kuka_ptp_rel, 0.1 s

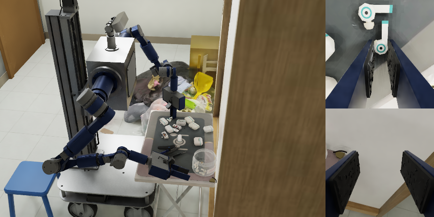R joints -137 68 120 -144 33 33 -14, 394 -401 130, 94 0 -35, 10 -95 29, 45. L joints -114 -74 164 -120 -29 109 51, 290 204 14, 0 0 -100, -71 70 0, 13. Camera 409 -1560 1279, -8 82 -56, 99 10 0

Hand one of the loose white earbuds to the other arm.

R: PTP_REL {A1 1.49, A2 -1.65, A3 2.29, A4 -1.22, A5 3.38, A6 5.00, A7 1.53}
R: GRIP(44.0)
L: PTP_REL {A1 -0.16, A2 -0.05, A3 -0.09, A4 -0.11, A5 -0.32, A6 0.26, A7 -0.06}
L: GRIP(0.0)
